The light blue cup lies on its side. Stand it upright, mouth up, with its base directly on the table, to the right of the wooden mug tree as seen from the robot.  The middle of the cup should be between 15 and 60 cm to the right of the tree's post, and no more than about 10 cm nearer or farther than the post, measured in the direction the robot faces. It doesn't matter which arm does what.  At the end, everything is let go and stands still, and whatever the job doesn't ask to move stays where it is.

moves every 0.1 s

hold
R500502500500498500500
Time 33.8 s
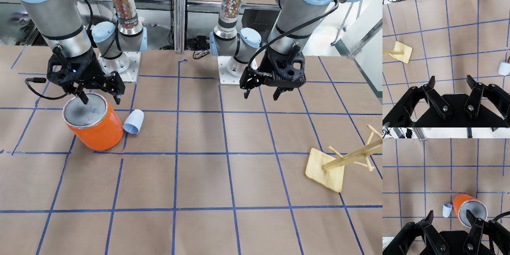C560 R441614331502600493400501497087 L559612340504600494400504505087

R501505501501495501500
R501508501502491501500
R502511502503487502500
R503515503504483502500
R504519504505479502500
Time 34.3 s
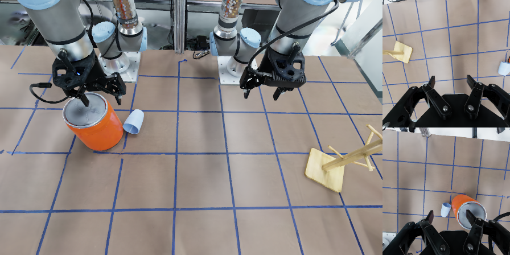C560 R442616331501600495401500487087 L559612340504600494400504505087

R504522504506475503500
R504525505506472503500
R505527506507468503500
R505529507508465502500
R505531508509463502500
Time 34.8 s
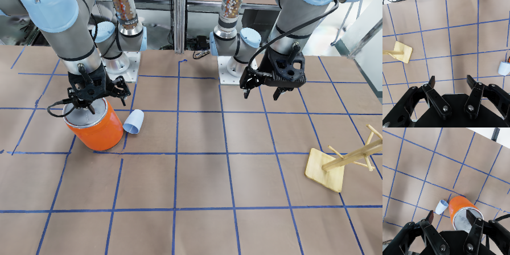C560 R443623333498600502409499458087 L559612340504600494400504505087

R505533508510460501500
R506535509510458501500
R506536510511456500500
R506537511511455499500
R506538512512453499500
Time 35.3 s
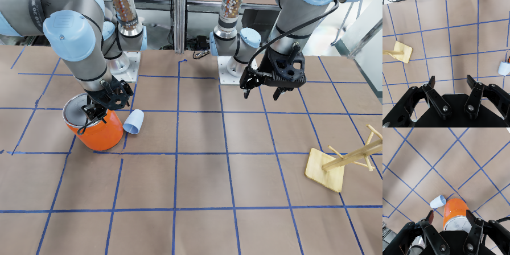C560 R444634335495599511436505423087 L559612340504600494400504505087

R506538513513452498500
R506538514514451497500
R506538515514451496500
R505538516515451495500
R505538516515451494500
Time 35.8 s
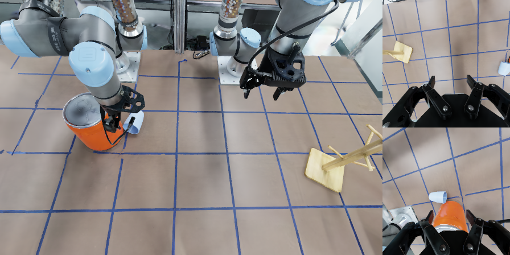C560 R446645339490597521482519403087 L559612340504600494400504505087

R505538517516451493500
R505537517516452492500
R505536517516453491500
R504534517516454491500
R504533517516456491500
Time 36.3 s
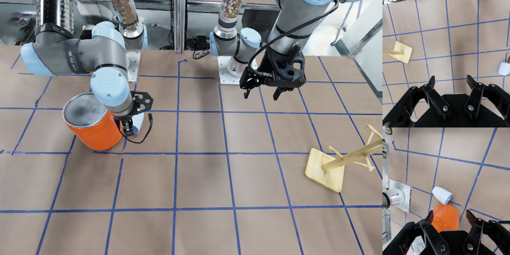C560 R447656344485594530532534411087 L559612340504600494400504505087

R504531518516457490500
R504530517516459490500
R503528517515461490500
R503526516515464490500
R502524516514466490500
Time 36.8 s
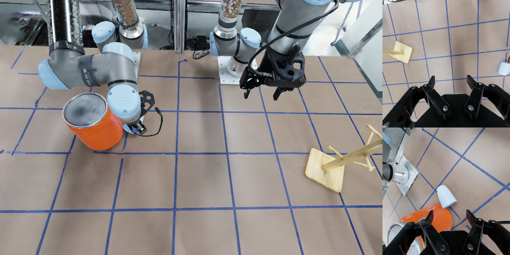C560 R448664349480590537568541439087 L559612340504600494400504505087

R502522515513469491500
R502520514512472491500
R502518512511475492500
R502516511510479493500
R501513509509482494500
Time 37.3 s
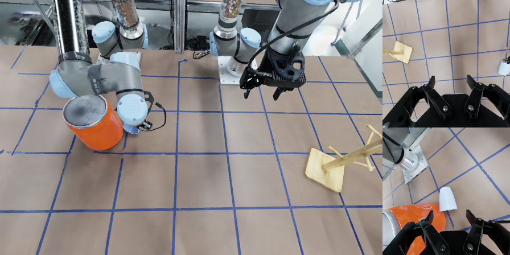C560 R449670352476588542585540466087 L559612340504600494400504505087

R501510507507486495500
R501507506505490497500
R501505504503494498500
R501503503502497499500
R500502502
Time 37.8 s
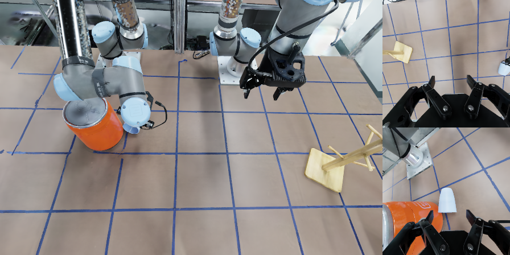C560 R449672354475586544589538476087 L559612340504600494400504505087

hold
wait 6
R499504504
R498508508
R497508508
R496511510500500499500
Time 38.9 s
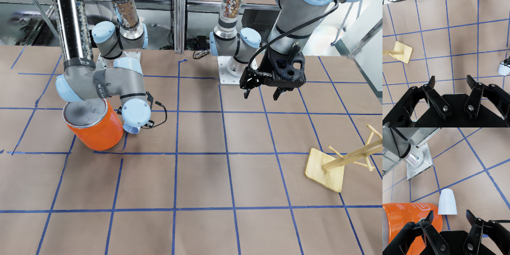C560 R449674356475586545589538477087 L559612340504600494400504505087

R496513511
R495515512
R494517512
R494517512499499499500
R494518511
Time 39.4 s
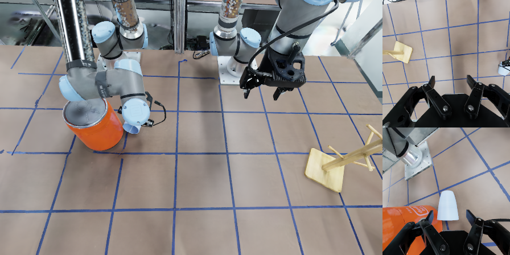C560 R447679360475586545590538477087 L559612340504600494400504505087

R494518511
R494519511
R493519511
R493520510500500499500
R493520510
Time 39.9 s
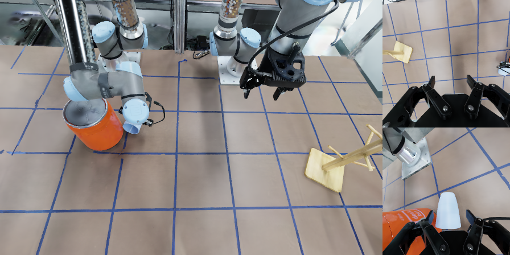C560 R445685363476586545590537478087 L559612340504600494400504505087

R494520510
R494520510
R494521510
R494520510
R494520509
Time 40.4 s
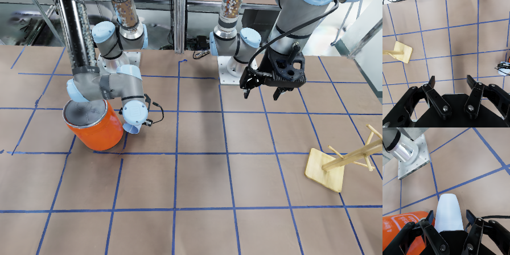C560 R444691366476586545590536478087 L559612340504600494400504505087

R494519509
R495516507
R496513506
R497509504499500500460
R498505502499500500460
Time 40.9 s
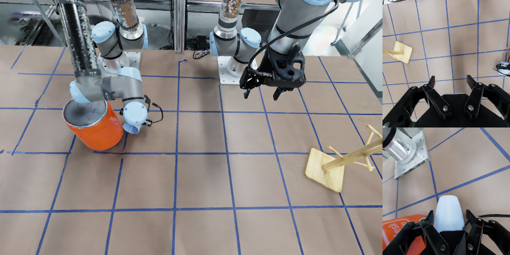C560 R443696369476586545590536478087 L559612340504600494400504505087

R498502500499500500460
hold
R499499499500500500460
R499499499500500500460
R500499499500500500460
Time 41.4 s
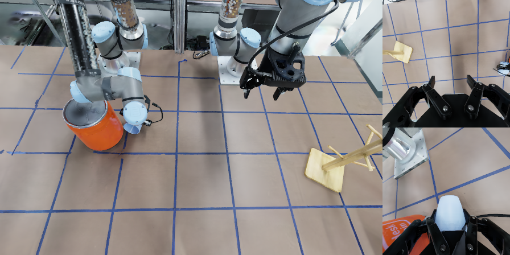C560 R442696369476586544591536478071 L559612340504600494400504505087

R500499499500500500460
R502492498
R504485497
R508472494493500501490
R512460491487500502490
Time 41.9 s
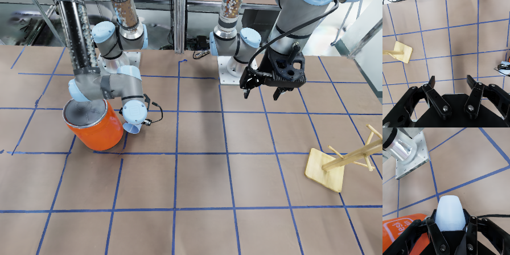C560 R443693368476587543590536477071 L559612340504600494400504505087

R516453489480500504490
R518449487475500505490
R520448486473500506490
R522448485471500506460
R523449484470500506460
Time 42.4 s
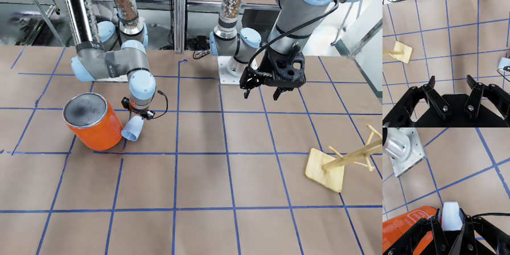C560 R448678364472594520589534468052 L559612340504600494400504505087

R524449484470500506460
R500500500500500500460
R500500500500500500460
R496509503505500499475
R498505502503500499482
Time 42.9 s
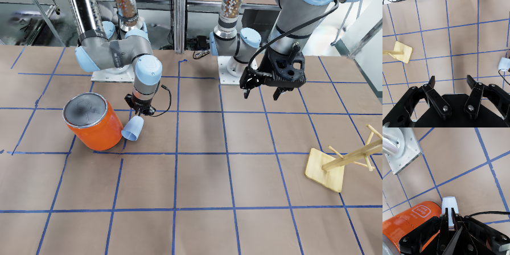C560 R450673362469595511588532465008 L559612340504600494400504505087

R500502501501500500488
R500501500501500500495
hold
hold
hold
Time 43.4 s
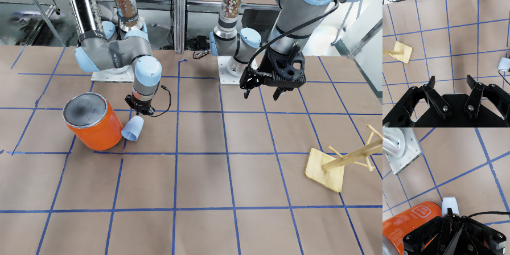C560 R450673362470595512588533465000 L559612340504600494400504505087

hold
hold
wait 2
R499503501498499499540
R497506501497498498540
R495510501495497497540
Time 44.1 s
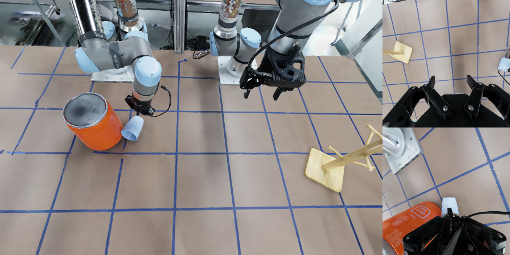C560 R450674362470595511588532466005 L559612340504600494400504505087

R494512501494496496540
R493515501493496496540
R493516500493496496540
R494517500493496496540
R494517500493496496540
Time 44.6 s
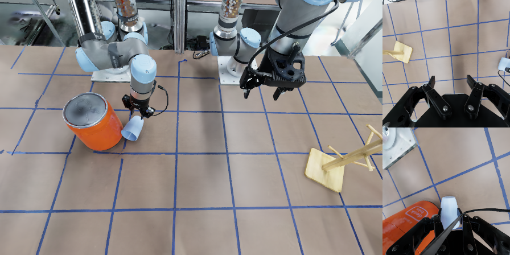C560 R448678362474596503591526468051 L559612340504600494400504505087

R495517499493496496540
R495517499493496496530
R495517499493496496516
R495518499494496496508
R495519499494497496505
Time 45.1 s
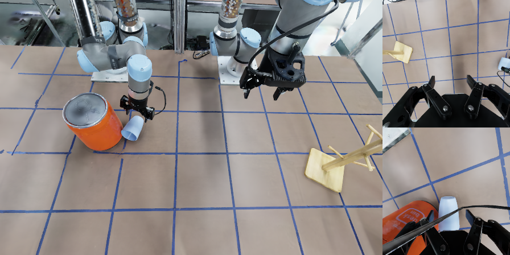C560 R447684362478597496593520470086 L559612340504600494400504505087

R495521498495497497500
R495522498496497497500
R496519498497498498500
R496520499498498498500
R496520499
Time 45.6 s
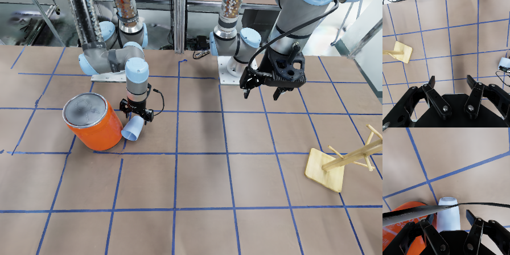C560 R445690361481598491595516472087 L559612340504600494400504505087

R496522499
R496518499
R496519499
R496519498
R497516499
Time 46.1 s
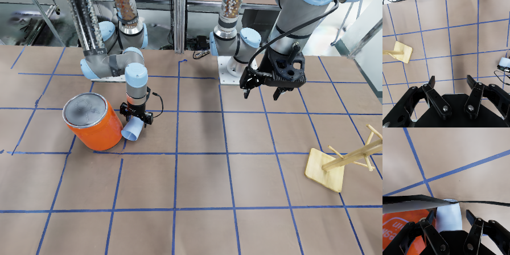C560 R444695361482598491595515472087 L559612340504600494400504505087

R497513499
R498511499
R498507500500500500460
R499505500500500500460
R499502500500500500460
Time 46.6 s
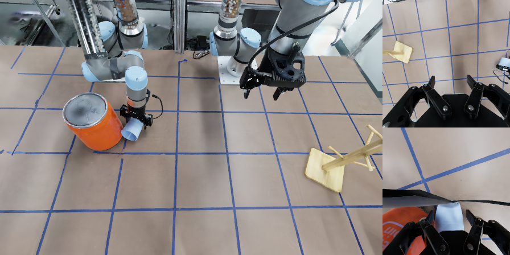C560 R444698360482598491595515472083 L559612340504600494400504505087

hold
R500500501500500500460
R500500501500501500460
R500500501500501500460
R500500501500500500460
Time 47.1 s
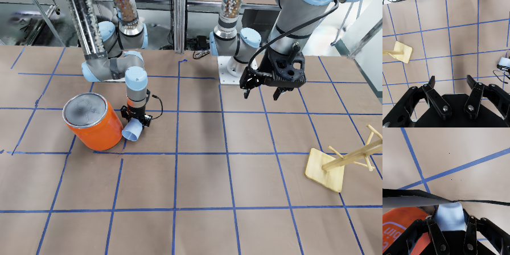C560 R444699360482598491595515472068 L559612340504600494400504505087

R503500500500497500490
R505499499500493500490
R510499499500488500490
R513499498499484500490
R514499497499482500490
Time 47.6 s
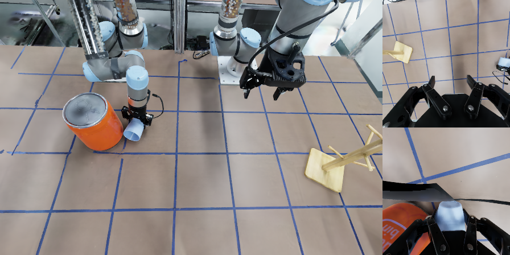C560 R445698360482598489597515480068 L559612340504600494400504505087

R514499497499482500490
R514499497500483500490
R513500498500484500490
R512500498500485500490
R509500498500489500490
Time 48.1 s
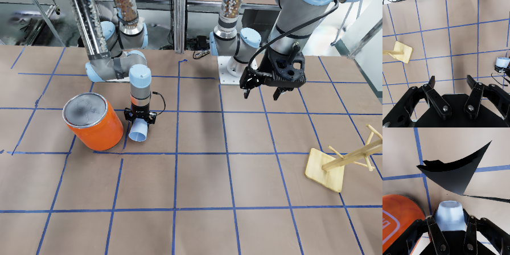C560 R449698360484598486599515496068 L559612340504600494400504505087

R508500498500490500490
R508500498500491500490
R508500498500491500490
R508500498500491500490
R507500498500491500490
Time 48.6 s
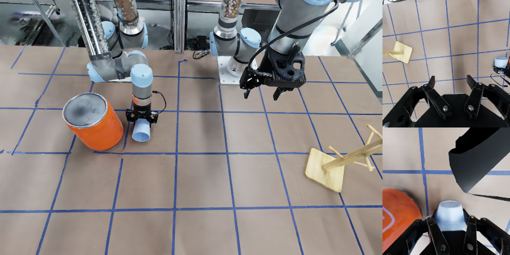C560 R451698360486598485599515506068 L559612340504600494400504505087

R507500497500492500490
R506500498499493500490
R505500498499494500490
R505500498499495500490
R505500499500495500490
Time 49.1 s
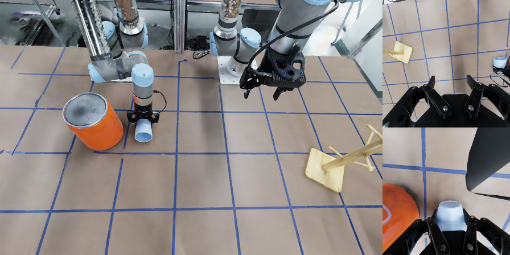C560 R453698359487598484598515513068 L559612340504600494400504505087

R505500499500495500490
R505500499500494499490
R505500498500494499490
R505500498500494499490
R504501499500495500490
